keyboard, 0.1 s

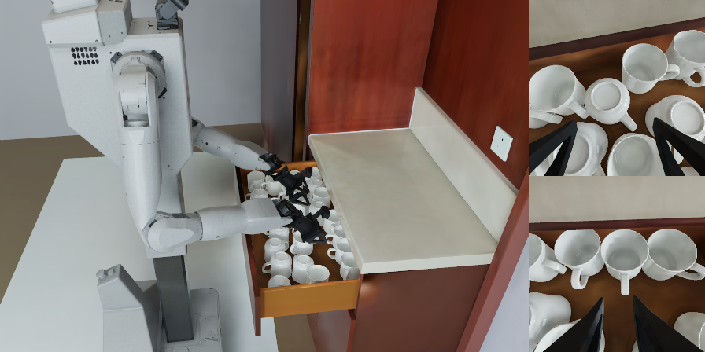R 215 1218 1377, 72 69 13, 13 5 -99, 31. L 173 1212 1618, 71 71 -6, -9 1 -100, 80. Base. Camera 1342, 0 56 83, 100 0 0

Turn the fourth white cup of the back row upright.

R> a17 r14 w8 i5 z9 L> d9 f10 w3 i1
